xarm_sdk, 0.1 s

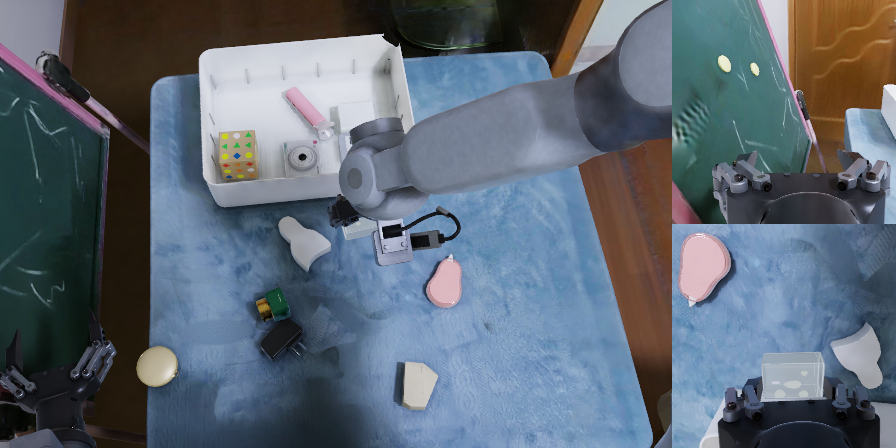R 530 -217 59, 30 -7 -95, 21 98 -1, 64. L 535 219 132, 94 -13 -30, -14 -99 0, 90. Camera 127 22 1016, 39 -19 -90, -44 -90 0
right.set_servo_cartesian([529.9, -216.9, 59.1, -179.6, 17.8, 168.2])
right.set_gripper_position(609)
left.set_servo_cartesian([535.4, 219.4, 131.8, -180.0, -72.5, -7.9])
left.set_gripper_position(850)

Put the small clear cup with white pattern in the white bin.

right.set_servo_cartesian([540.5, -218.8, 100.3, -180.2, 18.6, 167.5])
right.set_gripper_position(223)
